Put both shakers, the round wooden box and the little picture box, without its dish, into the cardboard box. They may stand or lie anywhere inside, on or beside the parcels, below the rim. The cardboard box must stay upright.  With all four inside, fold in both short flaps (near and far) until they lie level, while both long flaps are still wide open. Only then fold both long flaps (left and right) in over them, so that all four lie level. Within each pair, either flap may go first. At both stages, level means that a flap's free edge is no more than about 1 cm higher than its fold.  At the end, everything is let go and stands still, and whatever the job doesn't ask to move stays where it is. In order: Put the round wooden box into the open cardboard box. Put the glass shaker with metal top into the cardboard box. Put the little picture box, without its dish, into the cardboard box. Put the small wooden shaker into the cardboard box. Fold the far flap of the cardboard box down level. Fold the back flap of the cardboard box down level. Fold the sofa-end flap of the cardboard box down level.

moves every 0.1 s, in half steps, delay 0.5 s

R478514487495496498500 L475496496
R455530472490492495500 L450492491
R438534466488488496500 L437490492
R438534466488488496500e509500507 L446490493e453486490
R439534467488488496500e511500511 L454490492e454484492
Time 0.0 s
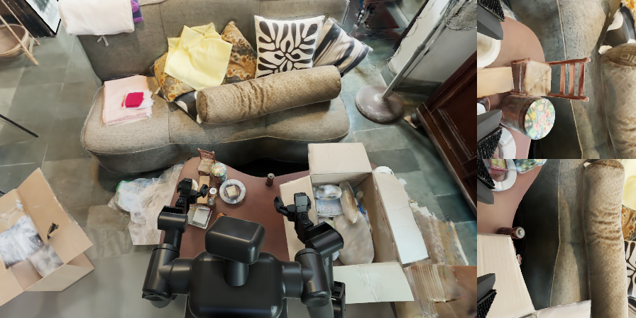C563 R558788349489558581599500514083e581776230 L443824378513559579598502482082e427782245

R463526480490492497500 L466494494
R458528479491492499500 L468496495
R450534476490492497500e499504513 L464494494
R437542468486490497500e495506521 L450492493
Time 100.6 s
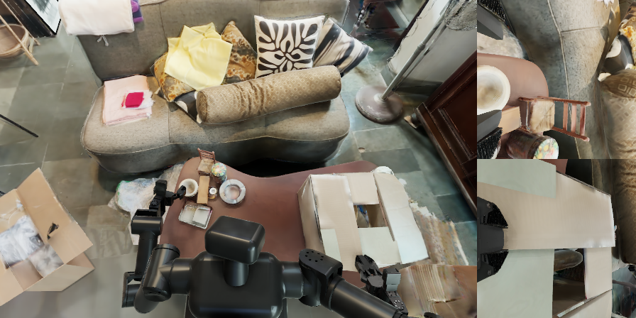C563 R630789278496562578600500505000e612674214 L416819373513559579598502482082e410776241

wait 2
R528498494500504500500
R557496487
R575496483499504498500
R575496485501504497500
R573496485502506499500
R549500488
R548502484
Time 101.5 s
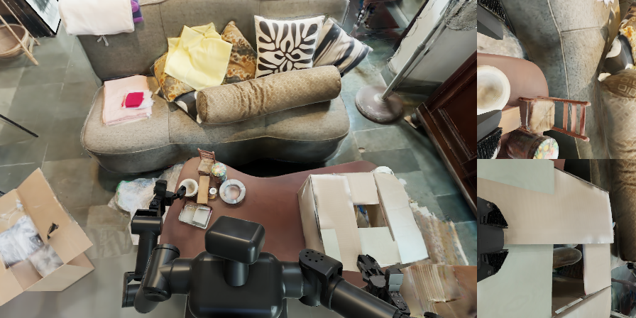C563 R636789277497562578600501503000e612675214 L416819373513559579598502482082e410776241

R559500482498504501500
R576498480497506499500
R549500488
R550502490499504498500
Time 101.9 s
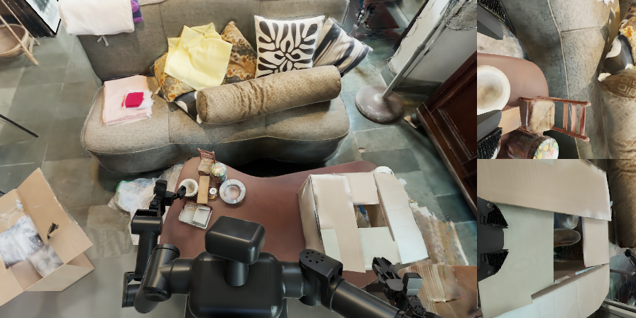C563 R649787275500561579600500500000e614678214 L416819373513559579598502482082e410776241

R561504486
R573506479500506500500
R551506483
R546518485
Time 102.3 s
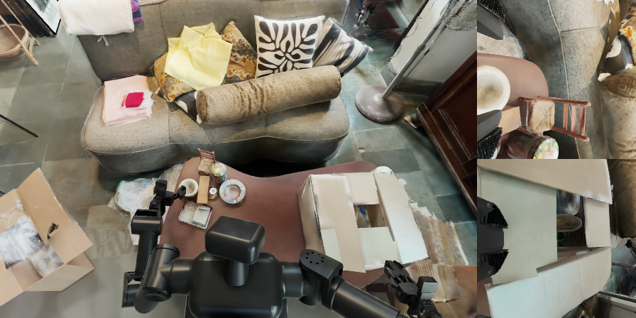C563 R661787272502561579600500498000e616681214 L416819373513559579598502482082e410776241

R554532484498504501500
R566540482497506499500
R543528484
R536536487
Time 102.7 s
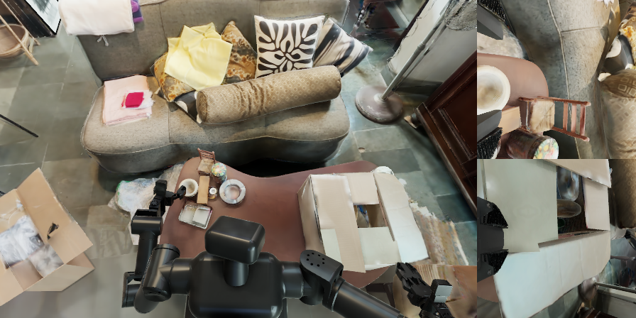C563 R673787270504561579600500495000e618687215 L416819373513559579598502482082e410776241

R539550485
R546562485498504501500
R533542485
R526546496
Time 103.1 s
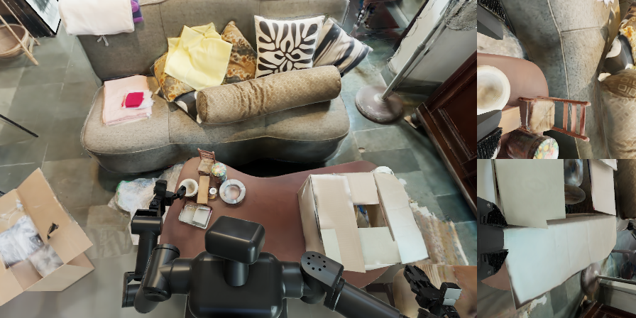C563 R683793268506561579600500493000e621697216 L416819373513559579598502482082e410776241

R529558508
R530570517
R519544510e487568500
R507528529e492532496
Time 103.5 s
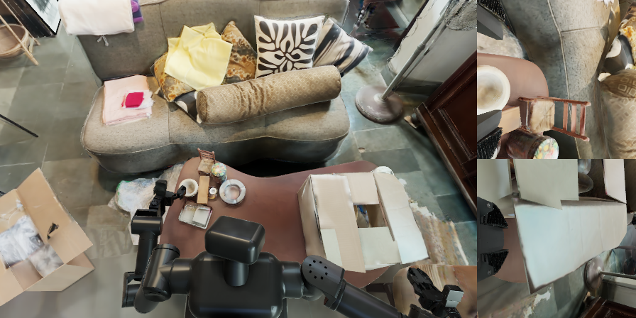C563 R690802266507561579600500491000e623710218 L416819373513559579598502482082e410776241

R508518555504506499500
R500516558
R493510556
R496504557
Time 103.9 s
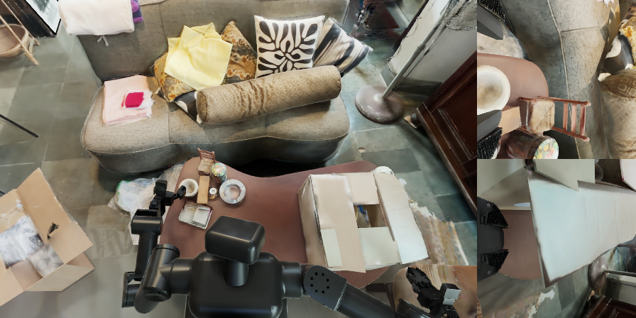C563 R694813268505562578600501493000e623723221 L416819373513559579598502482082e410776241

R515466546e508480505
R537436518e507476502
R548410501
R537404503
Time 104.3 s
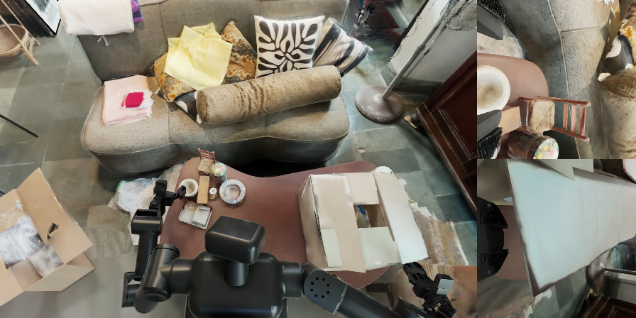C563 R696816278509561579599500489000e623726222 L416819373513559579598502482082e410776241

R506406504
R489406506498498501500
R467410508496496501500
R454416515496494500500
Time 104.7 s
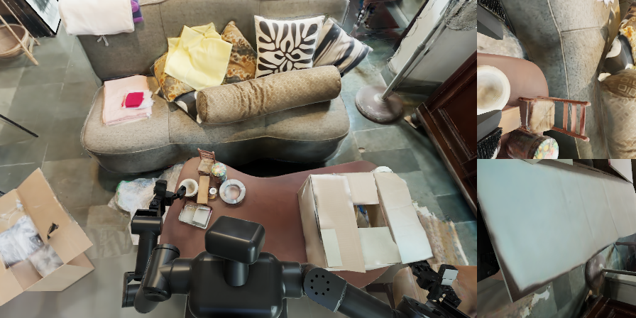C563 R701805284508561579599500490000e625719223 L416819373513559579598502482082e410776241

R438438521496494500500
R431458526496494501500
R436476522495494504500
R437480519496496501500
